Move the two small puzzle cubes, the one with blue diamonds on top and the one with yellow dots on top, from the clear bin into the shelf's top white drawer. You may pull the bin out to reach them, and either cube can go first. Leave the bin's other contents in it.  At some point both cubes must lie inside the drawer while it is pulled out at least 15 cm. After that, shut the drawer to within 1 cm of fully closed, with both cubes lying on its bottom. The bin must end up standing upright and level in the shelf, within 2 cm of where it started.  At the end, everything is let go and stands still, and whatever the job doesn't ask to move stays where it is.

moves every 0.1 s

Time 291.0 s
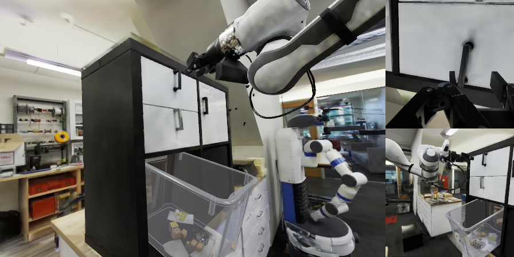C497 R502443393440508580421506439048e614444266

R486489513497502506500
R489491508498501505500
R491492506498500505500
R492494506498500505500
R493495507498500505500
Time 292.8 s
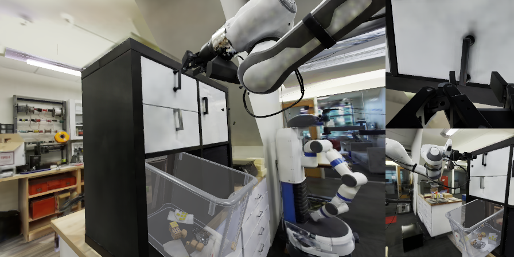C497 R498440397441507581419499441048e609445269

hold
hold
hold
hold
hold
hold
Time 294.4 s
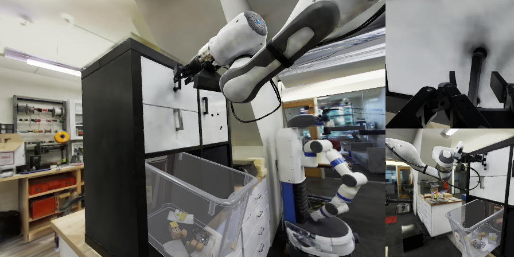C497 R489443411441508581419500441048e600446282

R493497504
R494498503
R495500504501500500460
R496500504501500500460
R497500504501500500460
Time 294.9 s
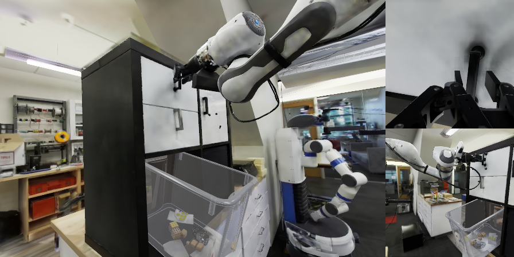C497 R488442411441507580419500441035e599446283

R498500503501500500464
R498499502501500500473
R499500500500500500483
R498500499500500500485
R498500499500500500485
R498500499500500500485
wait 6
R508500493
R517500486
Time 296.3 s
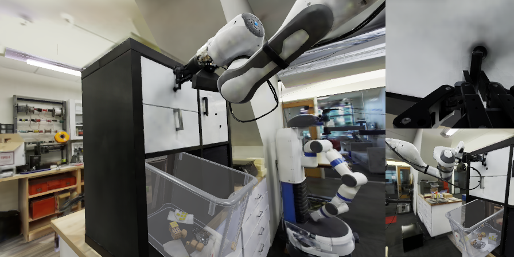C497 R488442412441507580419500441014e600446283

R532500474
R547500463
R559500454
R566499449
R569499447
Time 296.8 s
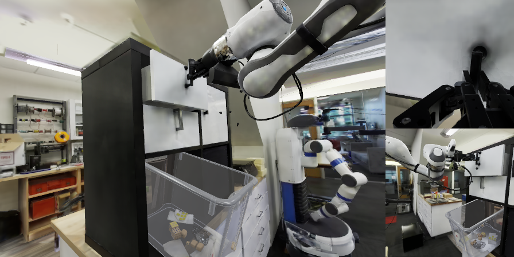C497 R502442402441509581419499441014e611443272

R570499446
R570499446
R570499446503500501490
R565499450503500501490
R559499453503500501490
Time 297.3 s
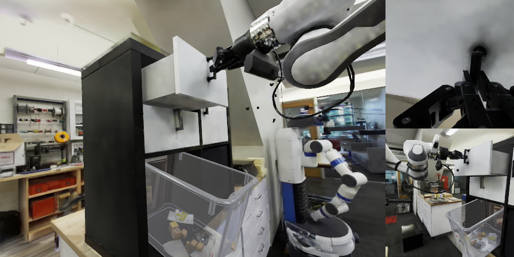C497 R522442387441509580420499441014e630443258

R548499461503500500490
R539499468
R528499476
R519499482
R514499486
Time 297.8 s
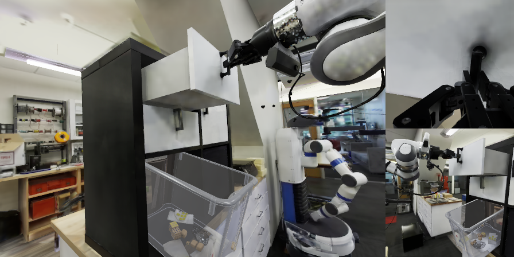C497 R531442380440507580420499440014e640446251

R511499488
R510499489
R510499489
R509499490
R507499491
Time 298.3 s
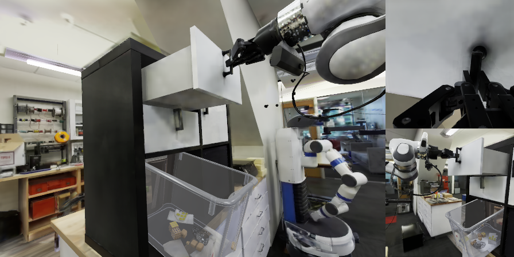C497 R533442379441507580419499441014e642447249

R503499494
R500499496
R497499498
R496499499
R495499500
R495499500
R495499500
R495499500
R495499500
R495499500
R495499500
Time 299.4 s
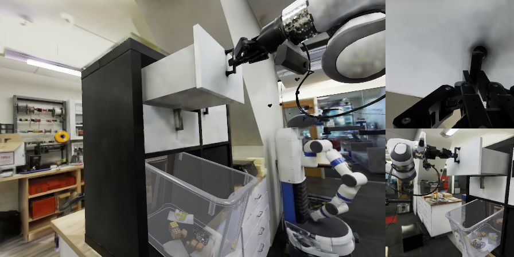C497 R535442378441507581419500441014e644448248

R495499500500499500534
R495499500500499500534
R495499500500499500533
R498499503499500502525
R508500497498501502516
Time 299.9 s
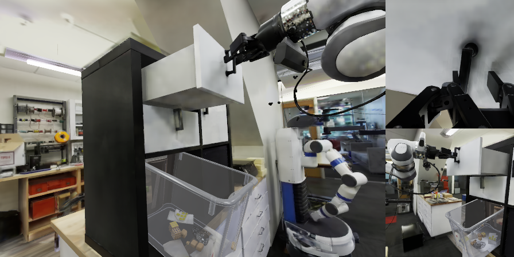C497 R533441375440506580420503440044e644448247

R517502491497501502508
R523512487495501500506
R527522484494500499506
R527543485491499494507
R528561491488498491500
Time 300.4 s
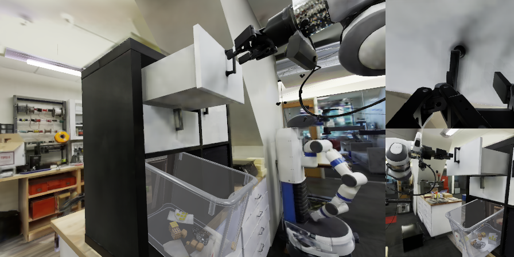C497 R535445369437511577423501436056e653448248

R524581500483496487500
R520595506480494485500
R510605513477493482500
R502611517475492480500
R495612521475493479500
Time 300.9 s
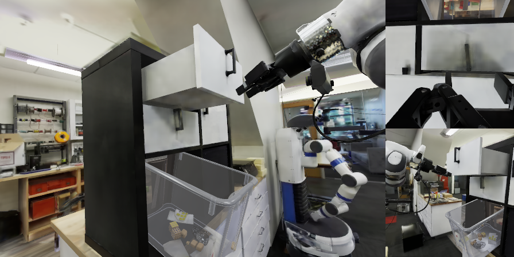C497 R538471368435535568428501430057e666442258

R490611523475494479500
R486609525476495478500
R482606527477497478500
R476601530479498478500
R471598533480500479500
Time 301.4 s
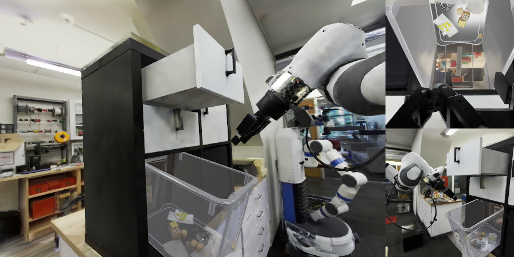C497 R534508375444566550434500425057e657429285

R465593537482501481500
R461589542484502483500
R455583549487503489500
R450580552489504494500
R446573554490506497500
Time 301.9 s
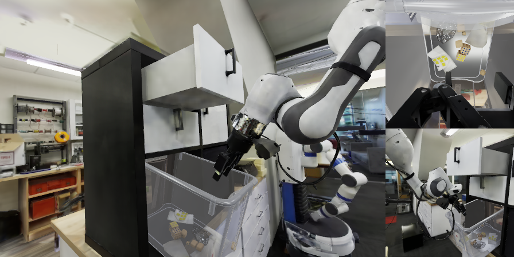C497 R518539387457583536437501423057e630430317

R444567554490507499500
R443558554489509498500
R442552552489510497500
R442552547488511497500
R443555542486512499500
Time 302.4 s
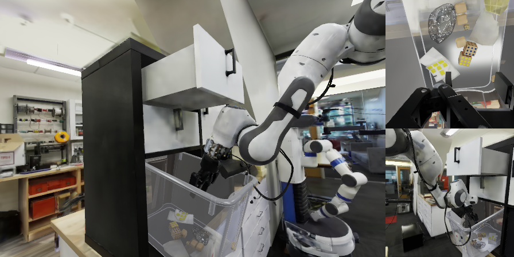C497 R498558404461587529432493427057e613446342

R448559536486512500500
R453562533486512501500
R458559530488511500500
R461555528489510499500
R469543524492507499500
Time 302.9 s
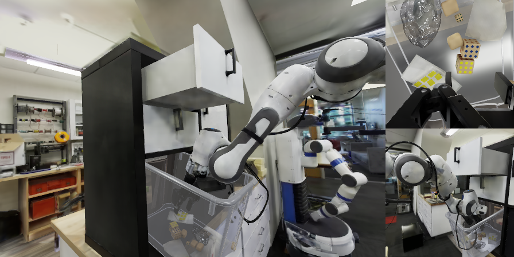C497 R482576413462590521425484436057e600467354

R475532520493506498500
R485520514495505498500
R493511510496504498500
R498506506497503499500
R502504504497503498500
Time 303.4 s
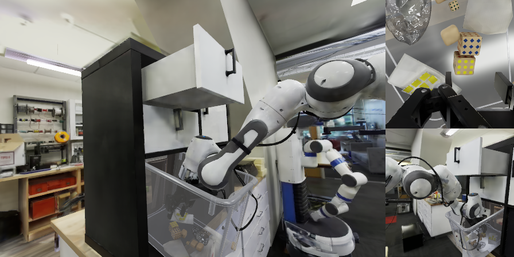C497 R476582417463591520423482438057e596477357

R504504502497503498500
R505505502497502498500
R505504501498502498500
R504504501
R503502501
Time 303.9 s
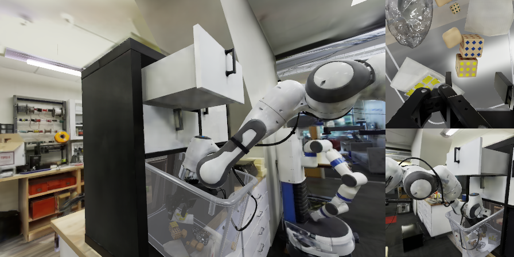C497 R477583417464592518422482440057e595478357

R502501501
hold
hold
hold
hold
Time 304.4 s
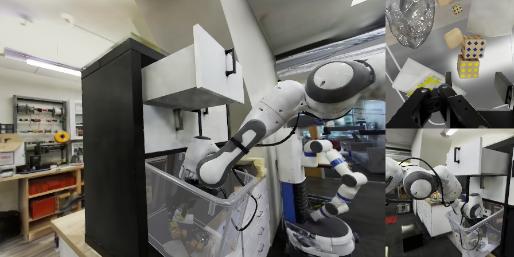C497 R477583417465592518422482440057e595478357

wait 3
R496508502
R493515503499500500500
R492518503
R490521503
R490520504
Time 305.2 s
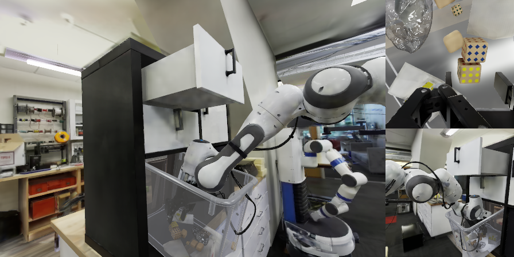C497 R476587417465592518421482441057e594481357

R491518505
R492515505
R493512505
R493511505
R494511504
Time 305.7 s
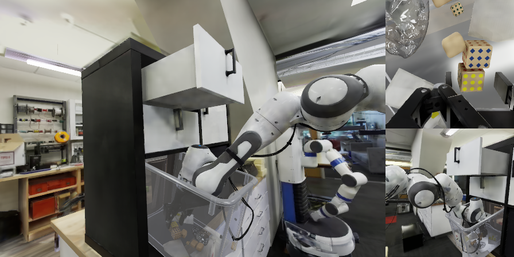C497 R474592418465592518421482441057e592486357

R494511504
R495509503
R496506503
R497504503
R498502503
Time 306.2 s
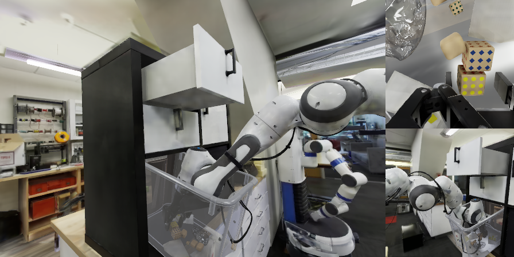C497 R473594419465592518421482441057e591489357

R499502502
R500502502
R500502501
R500502501
hold
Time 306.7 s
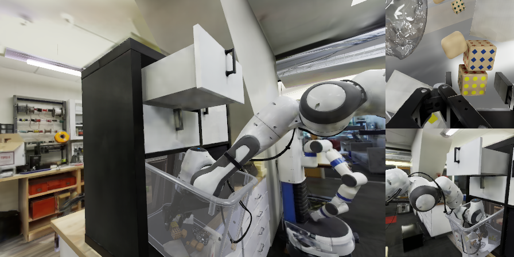C497 R473594419465592518422482441057e591490357

hold
hold
hold
hold
R500499499499499500460
R500500499499499500460
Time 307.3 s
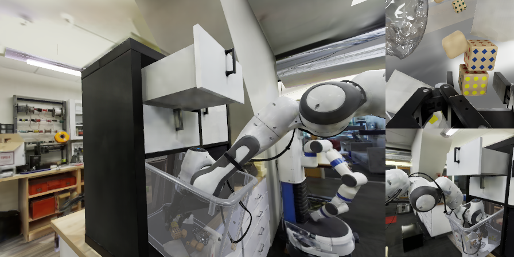C497 R473595419465592518422482440049e591490357

R500499499499500500460
R500499499499500500460
R500500500499500500464
R500500500500500500471
R502491500500500500471
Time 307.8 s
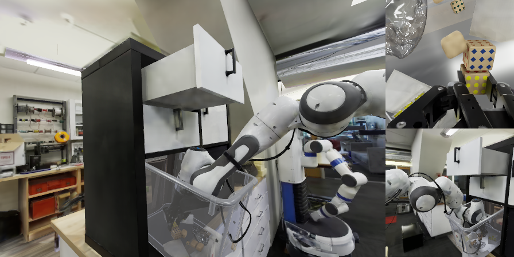C497 R473594419465592517422482440028e591490357

R504482500500500500471
R508473498
R513465496501499500490
R520465490502497499490
R527467483503495498490
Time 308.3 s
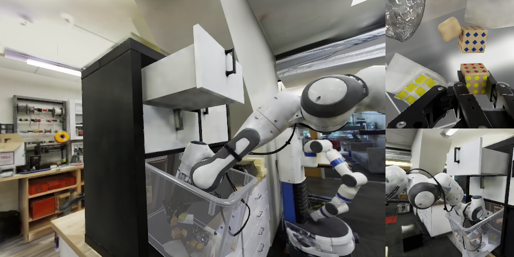C497 R473587420463591518423481439028e593486358

R528474482503495498490
R527480482504496498490
R523487486503497499490
R519492490503498499490
R516494493503499500490
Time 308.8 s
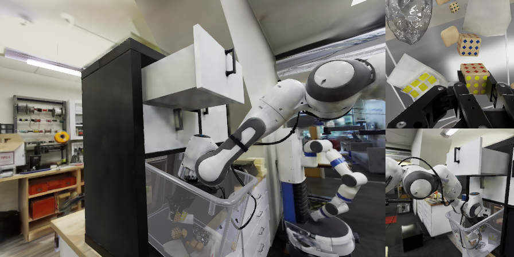C497 R477582416464592517425482437028e596477357

R513495496
R512495497
R511495498
R511497497
R511501495
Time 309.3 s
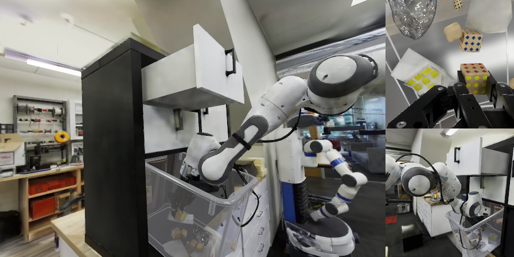C497 R478579417463591519426483435028e597475356

R508505493
R505507494
R501506496
R499504499
R497501501
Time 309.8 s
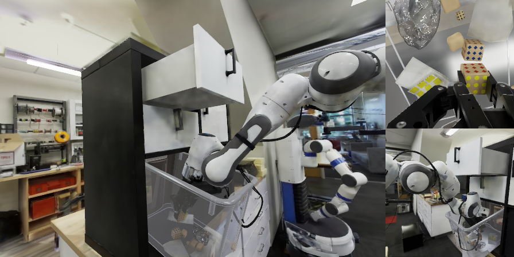C497 R480580415464591519425484436028e598472356

R497500501
R497500501
R497500501
R497500501
R497500501
R497500501
R497500501
R497500502
R497500502
R498501502
R499502501
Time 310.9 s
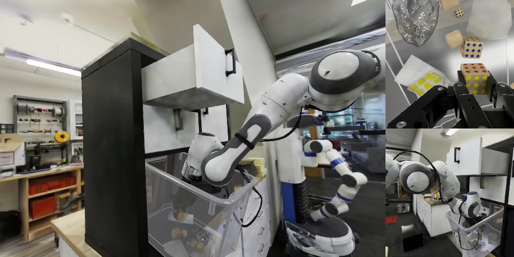C497 R480580415464591520425484436028e597472356

R499503501
R499503500
R499503500
R500502500
hold
hold
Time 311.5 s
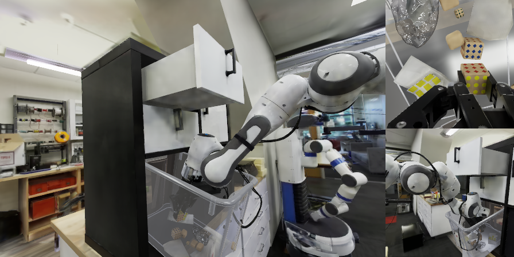C497 R480580415464591520425484436028e597472355

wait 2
R506490495502498500490
R512481490505497500490
R520466484509494500490
R528452477512492500490
R539441469515491500490
R547434463517490499490
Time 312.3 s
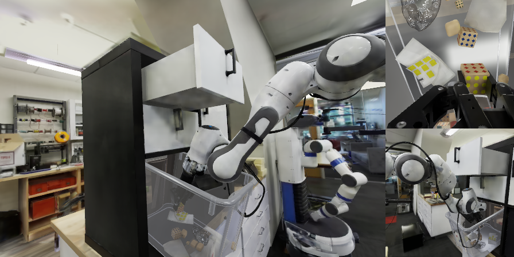C497 R480571413461588526430490429028e599465352

R556433454518489500490
R563436446518488501490
R567440437517488500490
R568444430515489499490
R565443422513488498490
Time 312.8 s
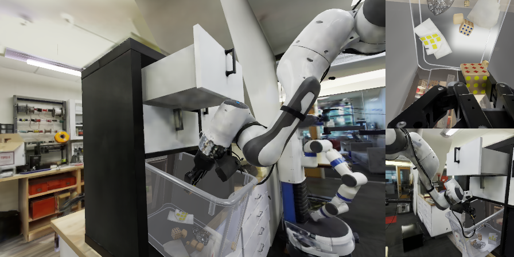C497 R494547397455578543444512418028e611441330

R561441417513488498490
R556437416512486500490
R554436419513484501490
R550433424512482502490
R546431428512480503490
